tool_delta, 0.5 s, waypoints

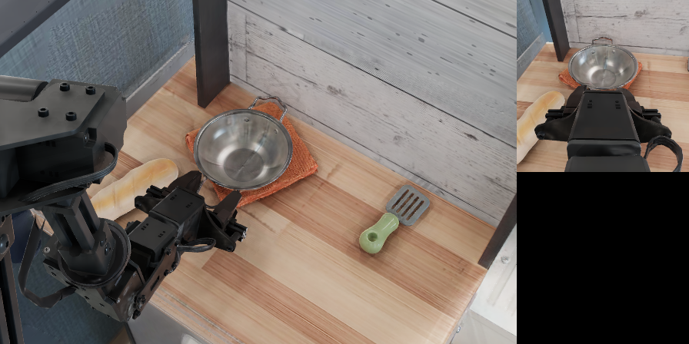R -45 589 362, 40 45 80, 89 1 -45, 37. Camera 627, 0 83 55, 100 0 0

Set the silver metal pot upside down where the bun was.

R541502481505493493463
